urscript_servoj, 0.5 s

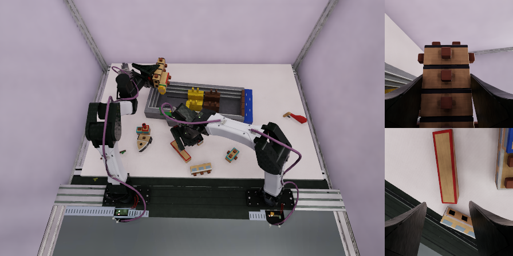R joints 56 109 86 -45 -5 26, 203 57 89, 14 37 -92, 54 -81 -24, 61. L joints 1 116 64 55 29 -87, 541 200 205, 88 -48 4, -9 -7 99, 63. Camera -168 6 935, 48 2 -88, 2 -100 -2
servoj([0.9837, 1.8958, 1.5019, -0.7824, -0.0901, 0.4586]) # right
rq_move(76) # right
servoj([0.0103, 2.0227, 1.1225, 0.9599, 0.5135, -1.5145]) # left
rq_move(70) # left

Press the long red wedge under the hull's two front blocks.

servoj([1.0664, 2.0567, 1.7139, -1.0338, 0.0265, 0.4152]) # right
rq_move(75) # right
servoj([0.0103, 2.0227, 1.1266, 0.9599, 0.5116, -1.5145]) # left
rq_move(192) # left
